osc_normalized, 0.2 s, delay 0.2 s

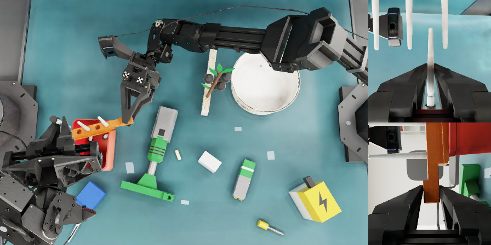R -3 134 109, -92 39 -4, 4 -2 -100, 18. L -46 235 210, 86 13 -48, -14 99 3, 5. Camera -158 7 791, 20 0 -98, 1 -100 0

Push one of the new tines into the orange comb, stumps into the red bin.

[-0.096, -0.074, 0.089, -0.038, -0.150, 0.043, 0.87, 0.007, -0.023, 0.015, 0.001, 0.165, -0.042, 1.00]
